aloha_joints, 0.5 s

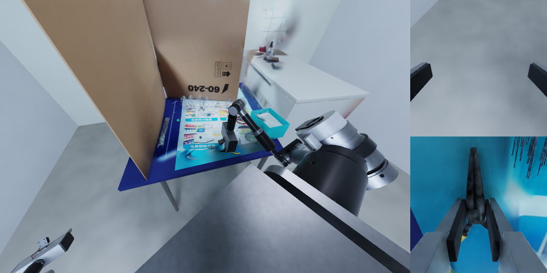R joints 114 -53 -91 -106 44 126 -44, 424 -481 14, 1 1 -100, 84 -55 0, 15. L joints -82 -88 102 -101 14 47 -17, 647 416 -130, 74 1 -67, 0 -100 -2, 82. Torso joints 454. Base. Head -40 45. Camera 125 -52 657, 53 -46 -72, -65 -76 0
[-1.432, -1.544, 1.785, -1.762, 0.243, 0.815, -0.295, 1.00, 1.996, -0.922, -1.582, -1.855, 0.765, 2.198, -0.766, 0.18, 0.454, 0.000, 0.000, 0.000, -0.698, 0.784]

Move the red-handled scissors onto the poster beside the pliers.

[-1.432, -1.544, 1.785, -1.762, 0.243, 0.815, -0.295, 1.00, 1.990, -0.918, -1.572, -1.859, 0.766, 2.184, -0.770, 0.36, 0.454, 0.000, 0.000, 0.000, -0.696, 0.784]
